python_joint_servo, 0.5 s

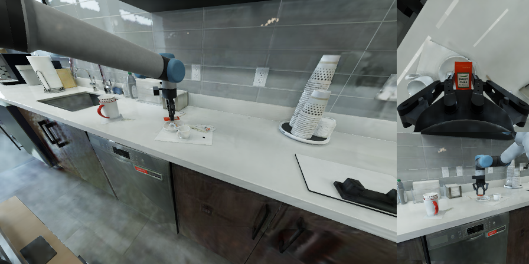R joints -195 -57 74 -106 -90 -148, 712 -54 67, -1 0 -100, 74 68 -1, 43. Camera 156 -452 364, 79 33 -51, 40 -92 3
arm.servo_j([-3.406, -1.001, 1.291, -1.852, -1.574, -2.579])
arm.gripper.move(0.043)

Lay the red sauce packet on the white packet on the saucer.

arm.servo_j([-3.441, -1.013, 1.354, -1.915, -1.575, -2.648])
arm.gripper.move(0.003)
